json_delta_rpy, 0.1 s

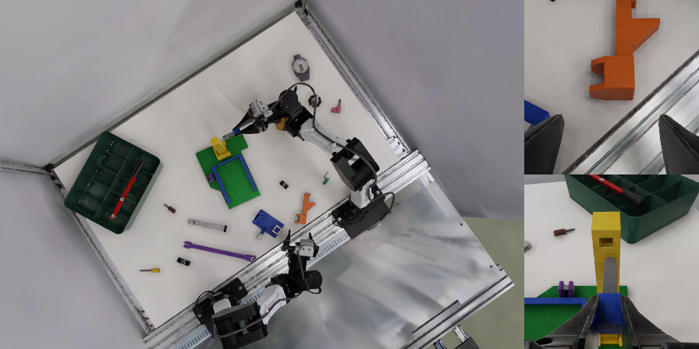R 442 -80 214, 17 99 1, 99 -17 -1, 16. L 40 -67 55, 69 -64 -35, -68 -74 1, 67. Camera 205 -15 1425, 6 -4 -100, -56 -83 0

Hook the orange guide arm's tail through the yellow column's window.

{"right": {"position": {"x": 0.0, "y": -0.1, "z": 0.8}, "grip": 0.00}}
